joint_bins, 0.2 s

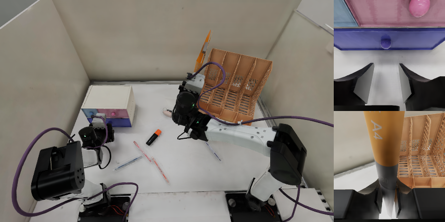R joints 53 96 71 30 74 2, 383 -65 305, 94 -35 2, -35 -93 -12, 15. L joints 15 85 17 46 16 7, 349 353 46, 93 -5 -37, -5 -100 0, 50. Camera -124 53 795, 62 -2 -78, -3 -100 0

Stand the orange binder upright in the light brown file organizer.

109 133 127 127 109 125 0 128 128 128 129 128 128 137
